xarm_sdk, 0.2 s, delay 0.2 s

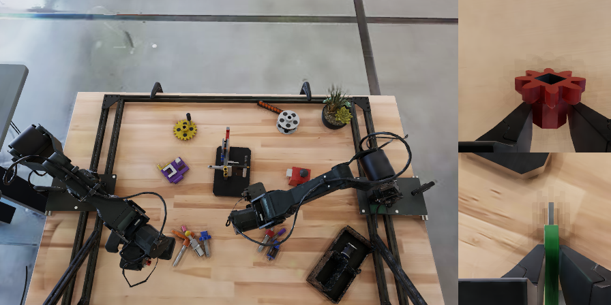R -51 -69 22, 30 13 -94, 36 -93 -1, 8. L -198 263 44, -35 -1 -94, 12 99 -6, 20. Camera -300 14 1030, 41 1 -91, 1 -100 0
right.set_servo_cartesian([-51.1, -69.2, 21.6, -179.2, -19.1, 20.6])
right.set_gripper_position(80)
left.set_servo_cartesian([-197.6, 263.0, 44.2, -176.5, -19.9, 172.0])
left.set_gripper_position(211)

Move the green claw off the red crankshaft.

right.set_servo_cartesian([-51.1, -69.1, 21.7, -179.2, -19.1, 20.6])
right.set_gripper_position(0)
left.set_servo_cartesian([-195.2, 266.0, 41.5, -178.3, -26.0, 189.8])
left.set_gripper_position(0)
